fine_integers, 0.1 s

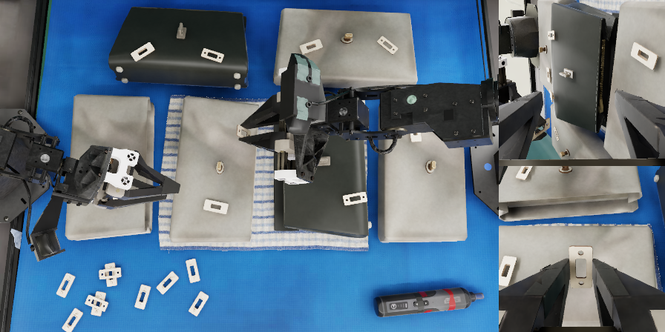R 20 23 177, 4 86 -52, 100 -4 0, 14. L -69 136 175, -18 -87 -46, -4 48 -88, 52. Camera -159 12 778, 21 1 -98, 1 -100 -1
1953,2281,17696,-16348,-15688,-9234,1389,-6918,13611,17501,-817,-25486,15201,5159

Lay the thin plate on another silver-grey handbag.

3041,2867,17225,-18064,-17178,-7592,0,-10793,17087,16103,-1586,-26655,11495,5208
